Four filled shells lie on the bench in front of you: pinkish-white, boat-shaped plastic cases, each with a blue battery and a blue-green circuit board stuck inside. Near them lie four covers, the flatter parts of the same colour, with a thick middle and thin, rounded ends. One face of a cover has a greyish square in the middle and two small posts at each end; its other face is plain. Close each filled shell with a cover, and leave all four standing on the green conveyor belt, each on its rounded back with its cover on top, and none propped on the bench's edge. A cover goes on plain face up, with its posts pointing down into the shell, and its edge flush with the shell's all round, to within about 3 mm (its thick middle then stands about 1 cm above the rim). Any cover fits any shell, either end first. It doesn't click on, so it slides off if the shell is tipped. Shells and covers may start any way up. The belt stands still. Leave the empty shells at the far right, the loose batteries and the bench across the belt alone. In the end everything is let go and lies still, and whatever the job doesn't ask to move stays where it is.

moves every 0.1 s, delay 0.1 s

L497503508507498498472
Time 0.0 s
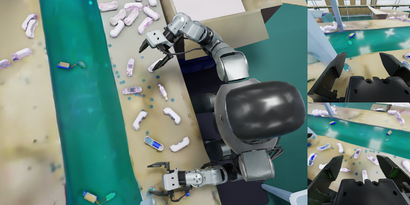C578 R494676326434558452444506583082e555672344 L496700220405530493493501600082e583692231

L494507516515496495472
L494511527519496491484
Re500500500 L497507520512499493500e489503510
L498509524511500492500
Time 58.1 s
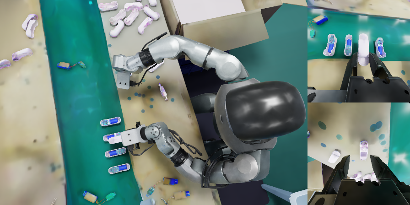C578 R476709333508596527402503518048e515648325 L470705258423563488477490597025e536680229

R494492517509497501500 L496499498495500499490
R495493515508497501500 L497499498496500499490
R495493516509498502500 L497499499497499499490
R495493514508497501500 L496498499497499499490
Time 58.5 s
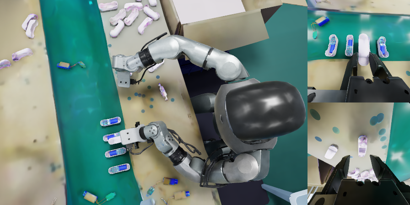C578 R475708335507594533401502515048e515648325 L470706257425564486478495597025e535679230

R495492515508498502500 L496498498496499499490
R495493514507498502500 L497498498497500499490
R496494510506499502500e498494497 L497498499
R496494508504500502500e498494497 L497497499
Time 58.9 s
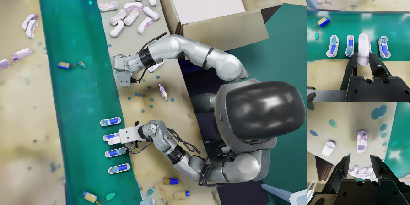C578 R475707338506592539401502511048e515648325 L469706257426565483477500597025e534678231

R498497507 L497496499
R499498507503501501500 L498496499
R498497507503501501500 L498497499e501502503
R498497506503500501500 L499498499
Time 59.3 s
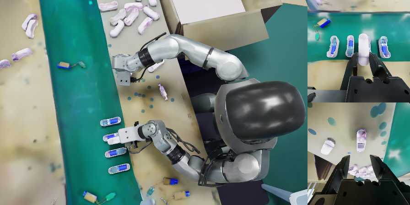C578 R475707339506592540401501511048e514647324 L469706257426565483478500597025e534678231

R498498504 L498498498
R499499501
hold
hold
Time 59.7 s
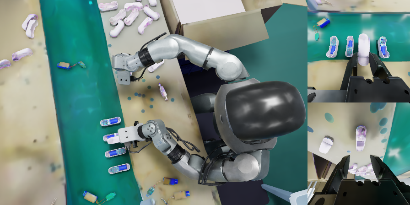C578 R474706340505591542401501511048e514647324 L469705257426565483477500597025e534678232

hold
hold
hold
hold
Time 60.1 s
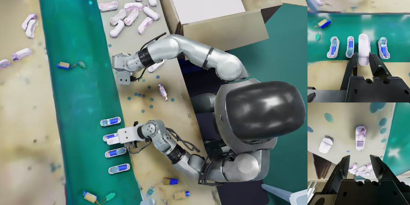C578 R474706340505591542401500511048e514647324 L469705257426565483477500597025e534678232

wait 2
R500509504500501500500 L497504490
R501519507 L493508480
R501524508 L491510475
R501523505 L491509476
R500518503 L493510481
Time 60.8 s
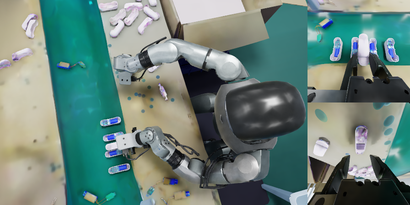C578 R474712342505590543401500511048e514651322 L467708251426565483477500597025e535678229

R500514504 L494511484
R501511503 L496512491
R501510503 L497512494
R501507502500502500489 L498511498
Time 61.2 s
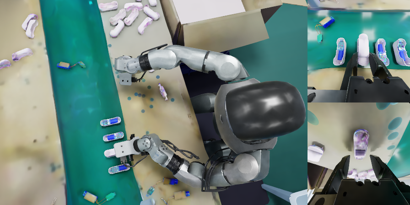C578 R474717343505591542401500511048e514656319 L465712245426565483477499597025e535678226

R502504502500502500489 L499510500
R502501503500502500460 L500506501
R503502501499501499461 L500503501
R502502500499500499475
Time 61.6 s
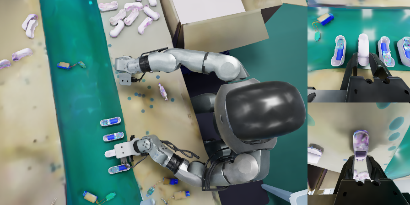C578 R474718343505590542401499512025e514657317 L465715245426565483477499597025e536679227

R502503500499500499475
R502502500500500499475
R502502500
R502502500
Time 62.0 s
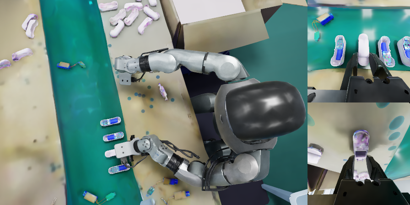C578 R474718343505591542401499512025e514657317 L465715245426565483477499597025e536679227

R502495500
R502489499
R501485497
R498484497
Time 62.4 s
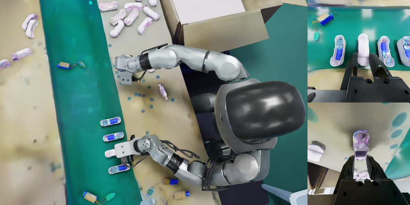C578 R475716343506591542401501512025e514655320 L465715245426565483477499597025e536679227

R498486499
R498488499
R498488500
R497488500
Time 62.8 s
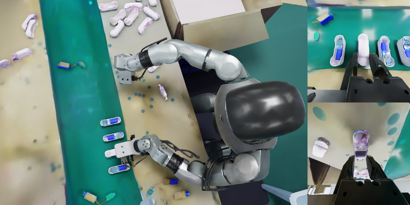C578 R475713343506591541401502512025e514651323 L465715245426565483477499597025e536679227

R497488501
R497489501
R497491501
R497493500
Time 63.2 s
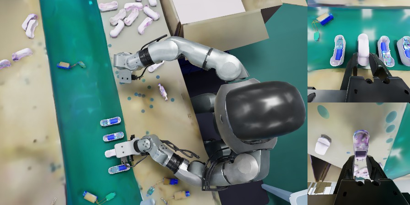C578 R475710343507591541401502512025e515649324 L465715245426565483477499597025e536679227

R497494501
R496495501
R496495501
R496495501
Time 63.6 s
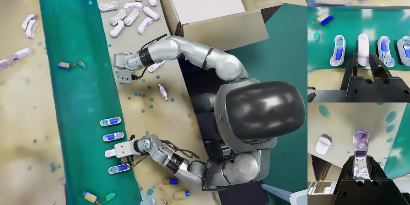C578 R475710343507591542401502512025e515649324 L465715245426565483477499597025e536679227

R497497500
R498498500
R499498500
hold
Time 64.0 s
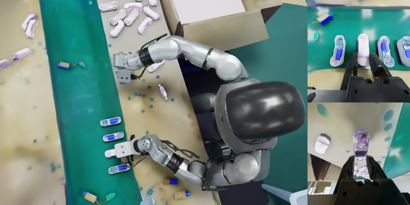C578 R475709343506591542401501512025e515649324 L465715245426565483477499597025e536679227

hold
hold
hold
R501499492494498503490 L500500499
R503497484489495507490 L500500498
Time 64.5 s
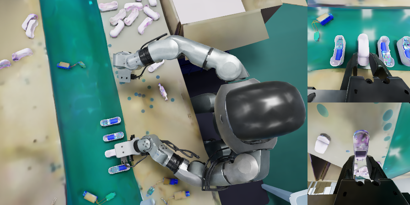C578 R475708343505591542401500512025e515648324 L465715245426565483477499597025e536679227

R504497474484492509490 L500500498
R505498466482490509490
R505498464480489509490
R506497465480489509490
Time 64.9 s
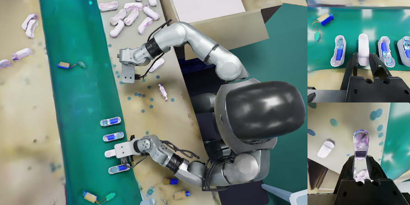C578 R476706338494596529401492506025e519643333 L465715245426565483477499597025e536679227

R506496464479489510490
R505496462479489511490
R505495462479489511490
R505493462479488511490
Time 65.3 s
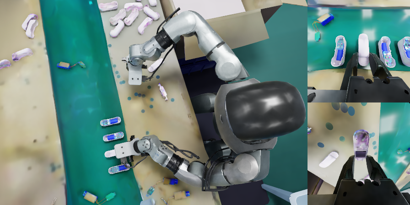C578 R478705328479598503402479498025e527639341 L465715244426565483477500597025e536679226

R505492463479488510490
R506492463478489510490
R506492463478489511490
R506491464478489511490
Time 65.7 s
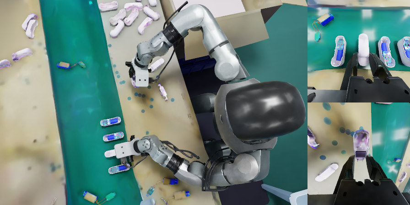C578 R480703319468592479406466493025e532637345 L465715245426565483477500597025e536679226

R506490464479489511490
R506489465479490511490
R506489466479490511490
R506489467478490510490
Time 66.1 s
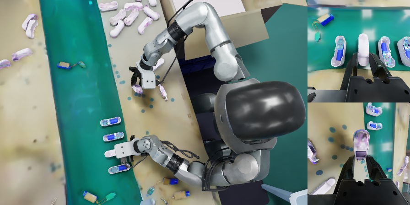C578 R482701309461580455413452491025e535637347 L465715245426565483477500597025e536679226

R507489468479490511490
R507490469479490511490
R508490469480490510490
R508490470480490510490
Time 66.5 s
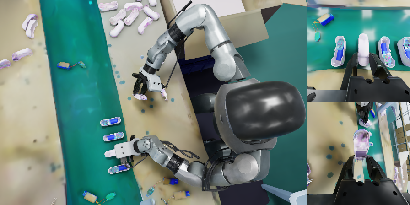C578 R485697298459561432421439494025e536641347 L464715245426565483477500597025e536679226

R508489471480490510490e498524499
R508489472479490510490e498527498
R502488481485494508490
R500486483487495508490
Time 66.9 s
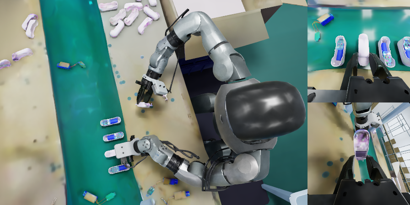C578 R488696289462540417428430499025e534648346 L465715245426565483477500597025e536679226

R504490484487495506490
R505491482486495506490
R503493490491497504490
R502494492492498503490
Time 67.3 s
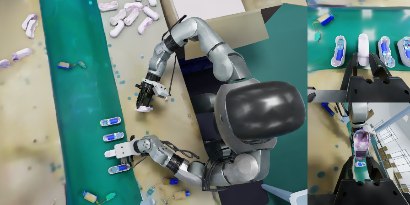C578 R488694284464527410434425504025e533653344 L465715245426565483477500597025e536679226

R503494491492498502490
R503494490491498502490
R503494492492498502490
R503495492492498502490
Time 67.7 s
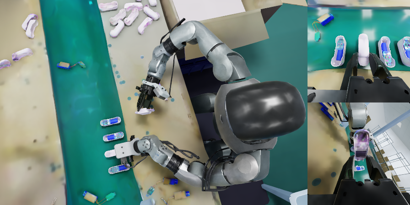C578 R489693281467519408437423506025e532656343 L465715245426565483477500597025e536679226

R503495492492498502490
R502495493493498502490
R501495496495500501490
R501496498496500500490
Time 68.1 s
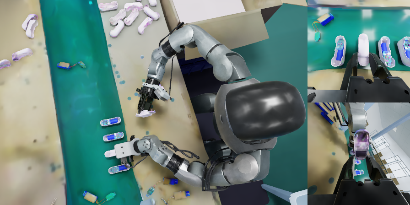C578 R489692279469513406439421509025e531658341 L465715245426565483477500597025e536679226

R501496498496501500490
R501496499497501499490
R500496498497501499490
R500496498497500499490
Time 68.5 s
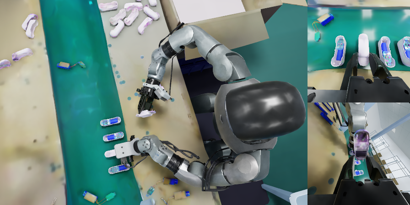C578 R490692278469512406440421510025e531659341 L465715245426565483477500597025e536679226

hold
hold
hold
hold
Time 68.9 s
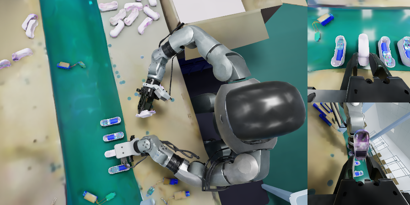C578 R489691278469510406439421511025e531659341 L465715245426565483477500597025e536679226

hold
L500500500500500500516
L500500500500500500516
L500500500500500500513
hold
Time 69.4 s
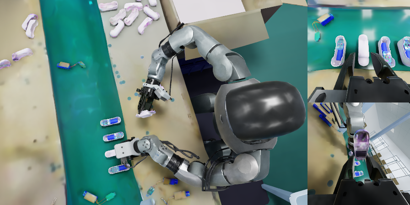C578 R489691278469510405439421512025e531659341 L465715245426565483477500597039e536679226

hold
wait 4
L500493500
L500485500
L504477502503500499500
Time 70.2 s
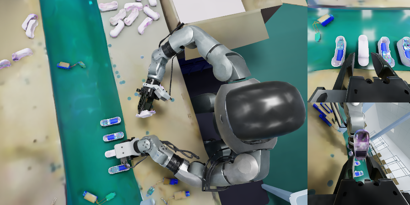C578 R489691278469510405439421512025e531659341 L465714244426565483477500597040e536679226

L507472505505499500500
L514473512512497499510
L518476516518495498510
L521481517521494496505
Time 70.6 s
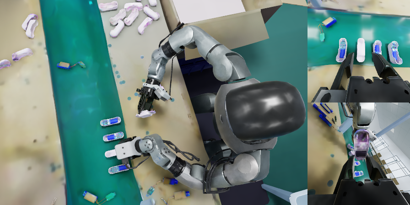C578 R489691278469510405439421512025e531659341 L468706246427567487474492596046e537679224

L521482519522494497500
L521483518522494497500
L520483518522494497500
L520483517522494497500
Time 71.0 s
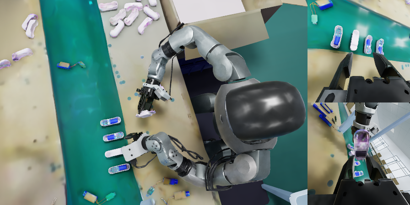C578 R489691278469510405439421512025e531659341 L475700252431572498466469589049e540682226

L520485517522493497500
L520485518522493497500
L520485518522493497500
L521485517521494497500e513511521
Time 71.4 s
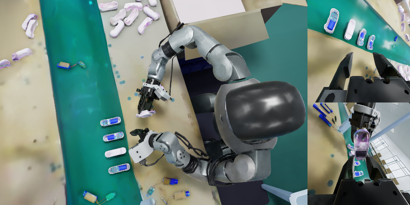C578 R489691278469510405439421512025e531659341 L481696257433573510458451577049e543686229

L521485517521494496500e514510522
L521485516521494497500
L521485515520494497500
L523486520521495496500e500498481
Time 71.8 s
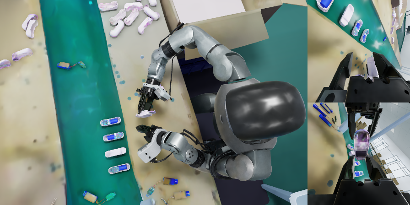C578 R489691278469510405439421512025e531659341 L489689263433571524449433555049e548689234

L524487525522496495500
L518492520516498496500
L516494516514498497500
L514494514513498497500
